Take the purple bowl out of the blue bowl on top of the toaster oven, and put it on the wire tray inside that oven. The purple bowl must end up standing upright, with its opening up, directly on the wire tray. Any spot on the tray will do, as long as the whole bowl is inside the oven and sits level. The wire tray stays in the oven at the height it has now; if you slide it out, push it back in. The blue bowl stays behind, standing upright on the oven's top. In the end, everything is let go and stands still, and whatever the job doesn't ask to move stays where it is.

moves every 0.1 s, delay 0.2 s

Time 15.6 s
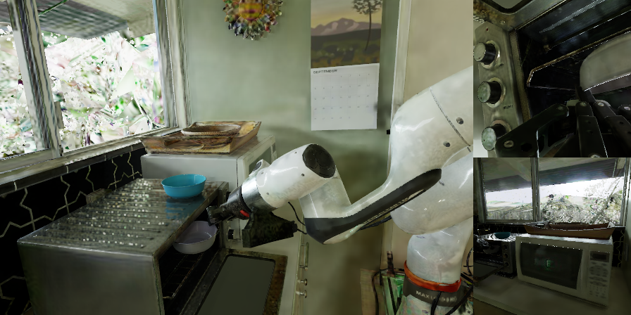C513 R478576422435556552428478435002e618501357

hold
R502500501
R502500501
R502500501
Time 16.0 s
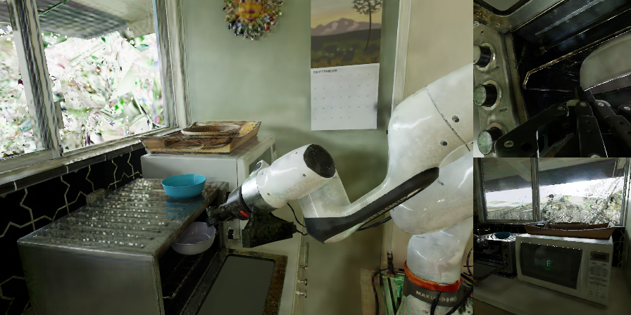C513 R478576422435556551429476434002e618501357

R502500501
R502500501
R502500500
R502500500
R502500500
R502500500
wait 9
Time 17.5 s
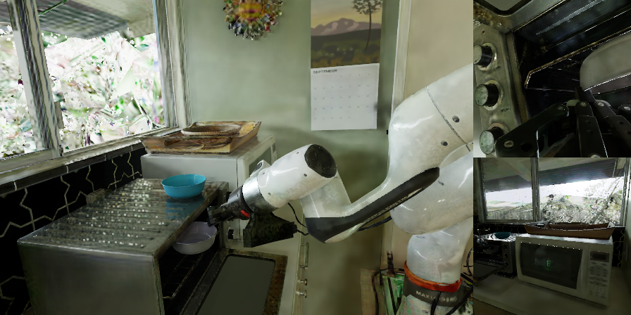C513 R478576422434556551429476434002e618501357

hold
hold
R500500500500500500527
R500500500500500500527
R500500500500500500524
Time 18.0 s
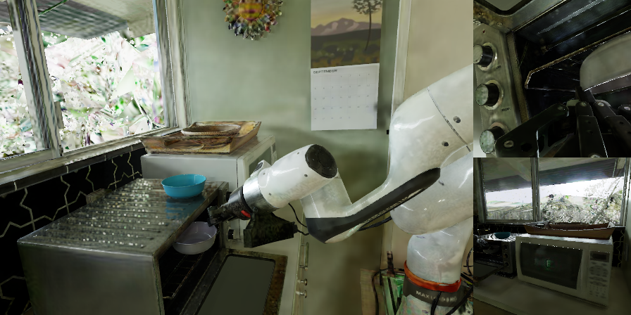C513 R478576422435556551429476434004e618501357

R499499499500500500514
R498498499500500500505
R498498499
R498498500
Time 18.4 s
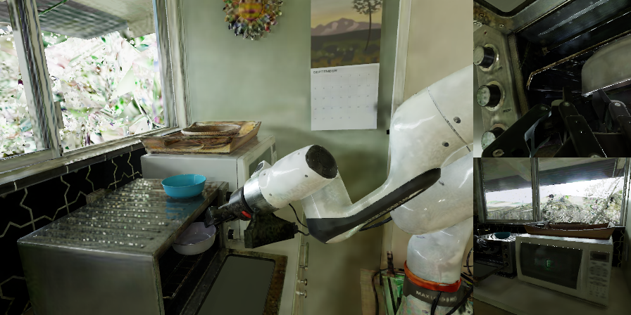C513 R479577422435556551429477434028e618501357

R498498500
R498498500
R498498500
R498498500
R498498500
R507492493502496499500
R517485486503492498500
R525486478506485496500
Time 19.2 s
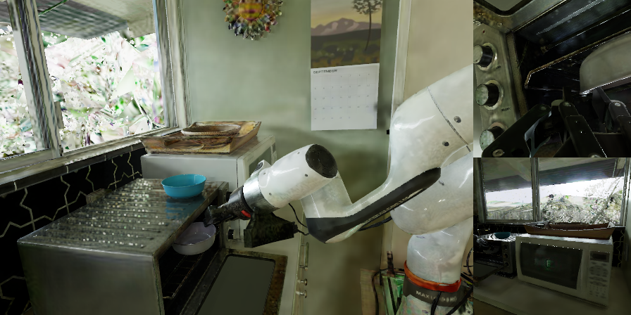C513 R478576422434556550429476434028e620500358

R532493474508480494500
R532504474509477493500
R530511475510475493500
R522519479510474493500
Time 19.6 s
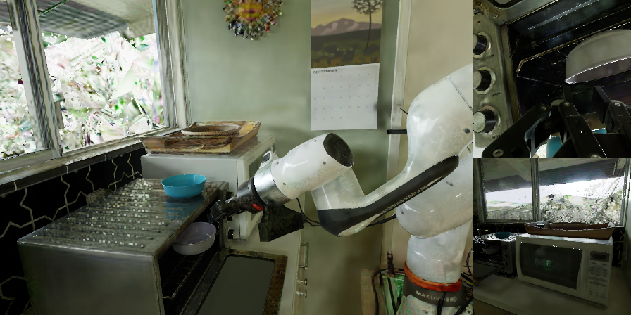C513 R484570414429556543440482422028e629498363

R516525482510473493500
R505530487509474493500
R496535490508475493500
R483529498505482495500
